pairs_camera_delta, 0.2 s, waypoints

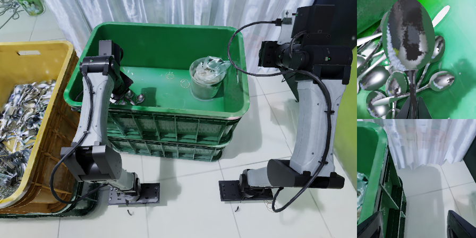R 282 -201 584, 5 -38 92, 100 3 -4, 59. L -219 -98 737, -10 15 98, 62 -76 18, 5. Camera 941, -2 -48 -87

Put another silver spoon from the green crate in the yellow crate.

R: position x=+0 y=+0 z=+0 rotation rx=+0.1 ry=+0.0 rz=+0.0 grip=+1 | L: position x=+3 y=-10 z=-16 rotation rx=+3.5 ry=+0.6 rz=+0.0 grip=-5
